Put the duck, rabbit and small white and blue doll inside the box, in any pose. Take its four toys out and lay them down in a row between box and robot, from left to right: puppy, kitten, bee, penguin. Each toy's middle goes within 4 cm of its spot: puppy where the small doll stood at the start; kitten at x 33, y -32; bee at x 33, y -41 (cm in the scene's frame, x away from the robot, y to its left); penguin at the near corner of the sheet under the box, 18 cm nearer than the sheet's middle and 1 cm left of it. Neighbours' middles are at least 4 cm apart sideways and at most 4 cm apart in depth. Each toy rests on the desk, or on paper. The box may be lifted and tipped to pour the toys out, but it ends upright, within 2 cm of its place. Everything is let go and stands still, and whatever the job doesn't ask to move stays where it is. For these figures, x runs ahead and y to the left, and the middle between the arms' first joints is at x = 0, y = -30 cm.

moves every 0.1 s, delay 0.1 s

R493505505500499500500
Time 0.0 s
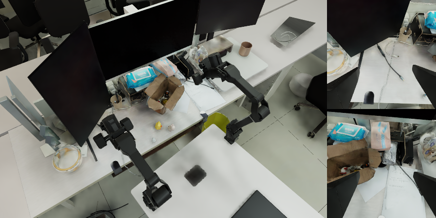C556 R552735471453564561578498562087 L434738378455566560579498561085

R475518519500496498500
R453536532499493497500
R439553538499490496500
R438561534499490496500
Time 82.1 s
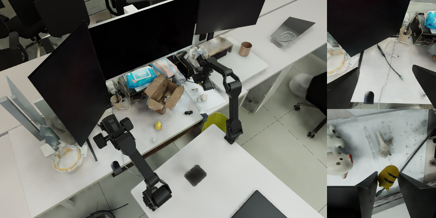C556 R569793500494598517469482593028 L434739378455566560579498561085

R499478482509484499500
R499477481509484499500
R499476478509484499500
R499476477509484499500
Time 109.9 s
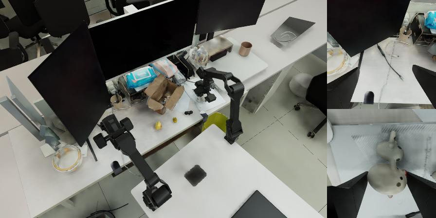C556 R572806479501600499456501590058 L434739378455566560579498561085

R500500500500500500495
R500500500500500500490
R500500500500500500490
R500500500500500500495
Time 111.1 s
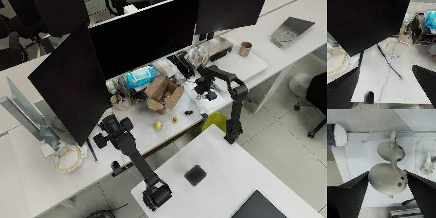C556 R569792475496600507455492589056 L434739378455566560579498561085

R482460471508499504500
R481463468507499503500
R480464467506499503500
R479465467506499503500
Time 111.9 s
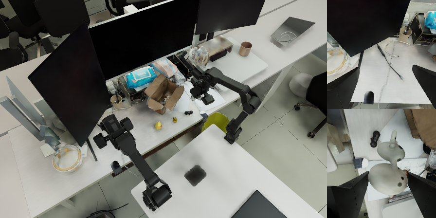C556 R556768454488597522455475586056 L434739378455566560579498561085

hold
hold
R494499499
R479496497499498502500
R458492493499497504500
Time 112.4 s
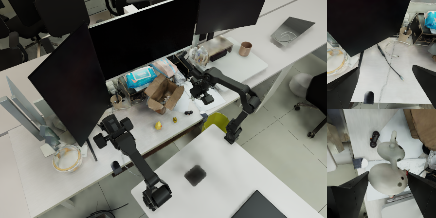C556 R554768454488597523454475585056 L434739378455566560579498561085

R439490485498496505500
R423490474497495507500
R415493460495494507500
R412496446494494507500
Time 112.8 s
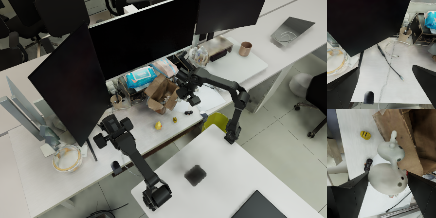C556 R529764447480596519451473583056 L434739378455566560579498561085

R415500432493493506500
R424504423493493505500
R438508420493494504500
R453509426493495503500
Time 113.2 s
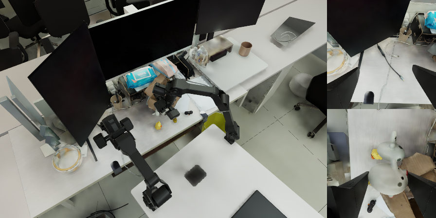C556 R496765419471595508445476580056 L434739378455566560579498561085

R468508441494496502500
R483506463497498501500
R494502485
R499501498
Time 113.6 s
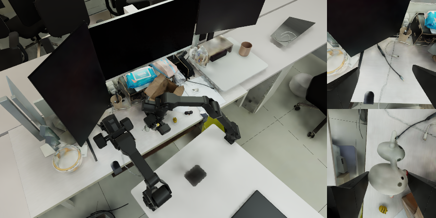C556 R485769398469595501442480579056 L434739378455566560579498561085

hold
hold
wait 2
R500507500
R501512500500500498500
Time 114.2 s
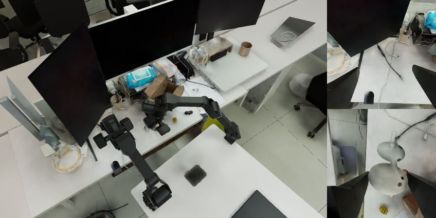C556 R485769399469595501442480579056 L434739378455566560579498561085

R501515501
R501514501500500497500
R502516501
R501514501500500498500
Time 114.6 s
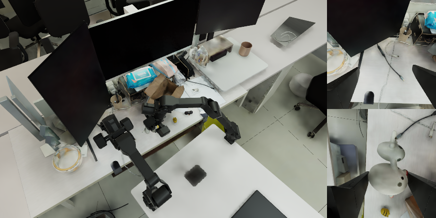C556 R485775399472596501442482579056 L434739378455566560579498561085

R501514501500500497500
R501514501
R501515501500500498500
R501516501500500497500
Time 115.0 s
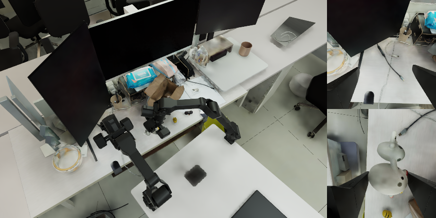C556 R486780400475597501441484579056 L434739378455566560579498561085

R501514501
R501515501500500497500
R501516500500500497500
R501514500500500497500
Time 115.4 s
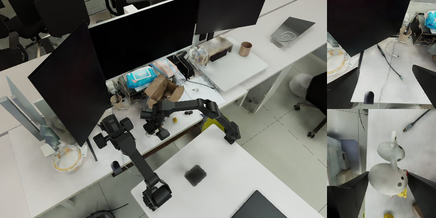C556 R486786400478598501441486579056 L434739378455566560579498561085

R501514501
R501515501500500498500
R500516501500500497500
R500515500500500497500
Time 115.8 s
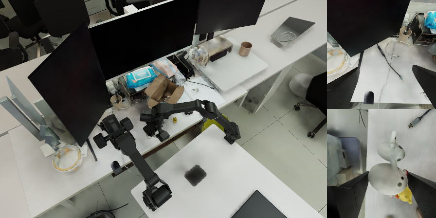C556 R486792400481598501440488579056 L434739378455566560579498561085

R501514500500500497500
R501513501
R501514501500500498500
R500515500500500498500
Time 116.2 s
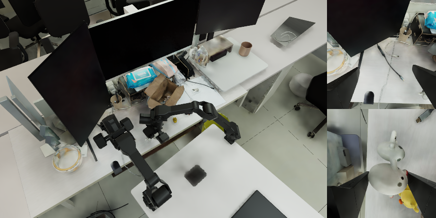C556 R487798400485599501440490579056 L434739378455566560579498561085

R500515500500500497500
R501513500
R501511500
R501512500
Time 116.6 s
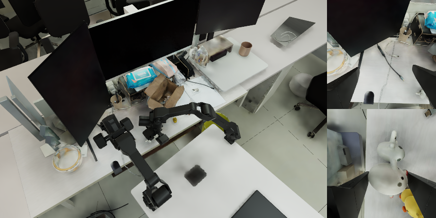C556 R487803400488599501439492579056 L434739378455566560579498561085

R499509500
R500505500
R501502500500500500520
R500501501500500500520
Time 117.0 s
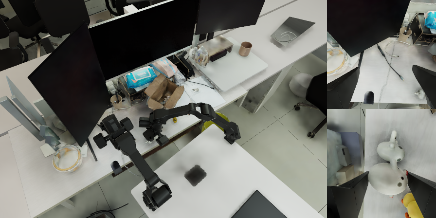C556 R487806400488599501439491579059 L434739378455566560579498561085

R500500500500500500513
hold
hold
hold
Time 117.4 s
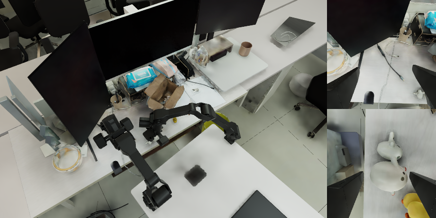C556 R487806400488599501439491579074 L434739378455566560579498561085

hold
R502487503502496499500
R503472506504491498500
R505464514507487497500
R506465520508485496500
R507466530509484496495
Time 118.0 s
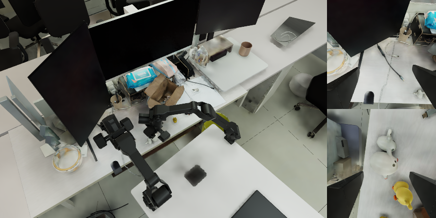C556 R488796404491599506429489570074 L434739378455566560579498561085

R509467536509483495495
R505481524505490497494
R501493507501497499500
hold
